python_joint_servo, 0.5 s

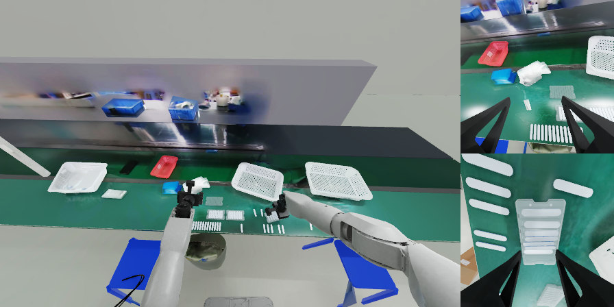R joints -44 -27 89 41 11 -5 46, 574 -266 28, 0 0 -100, 97 23 0, 59. L joints -5 8 -1 -93 1 35 -1, 604 280 250, 79 7 -61, -1 -99 -12, 89. Torso joints -37. Base. Camera 157 59 1014, 71 0 -70, 0 -100 0
right.servo_j([-0.773, -0.479, 1.545, 0.724, 0.189, -0.084, 0.806])
right.gripper.move(0.059)
left.servo_j([-0.085, 0.141, -0.016, -1.616, 0.026, 0.617, -0.021])
left.gripper.move(0.089)
torso.move(-0.037)
base.move(0.000, 0.000, 0.000)

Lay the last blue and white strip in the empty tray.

right.servo_j([-0.773, -0.535, 1.513, 0.879, 0.150, -0.272, 0.834])
right.gripper.move(0.057)
